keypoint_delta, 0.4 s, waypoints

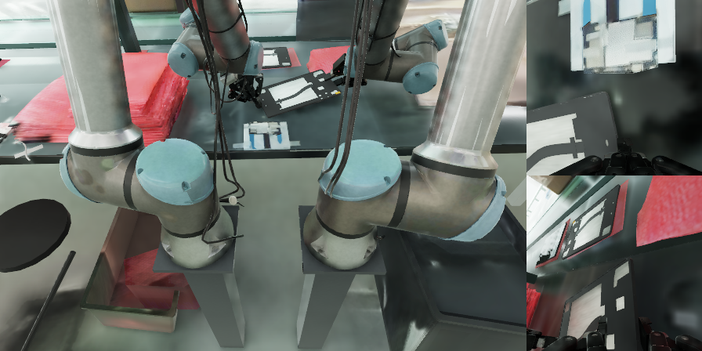R 207 513 881, -73 59 34, 67 72 19, 37. L -29 550 815, 50 87 1, -87 50 -2, 0. Camera 565, -2 74 68, 100 2 0

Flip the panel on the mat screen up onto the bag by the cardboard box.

R498482499498492499487490497 L500500500499500500499500500
